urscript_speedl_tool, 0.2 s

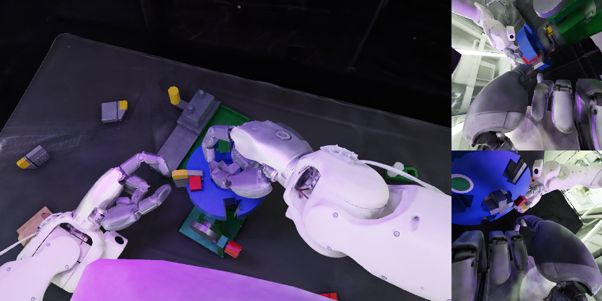R -29 546 215, -73 69 1, -1 1 -100, 0, tips -36 -92 189, -35 -94 191, -21 -75 99, -2 -79 92, 15 -87 82. L -100 606 208, 99 -5 11, -11 4 99, 18, tips -43 83 195, -42 109 195, -20 75 102, 0 77 96, 19 83 84. Camera 796, 0 92 40, 100 0 0

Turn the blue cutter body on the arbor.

speedl(in_tool([0.024, -0.024, -0.017, 0.00, 0.00, 0.00]), a=5) # right
rq_move(255) # right
set_thumb([0.000, 0.000, 0.000]) # right
set_index([0.000, 0.000, 0.000]) # right
set_middle([0.000, 0.000, 0.000]) # right
set_ring([0.000, 0.000, 0.000]) # right
set_little([0.000, 0.000, 0.000]) # right
speedl(in_tool([0.000, 0.000, 0.000, 0.00, 0.00, 0.00]), a=5) # left
rq_move(200) # left
set_thumb([0.000, 0.000, 0.000]) # left
set_index([0.000, 0.000, 0.000]) # left
set_middle([0.000, 0.000, 0.000]) # left
set_ring([0.000, 0.000, 0.000]) # left
set_little([0.000, 0.000, 0.000]) # left
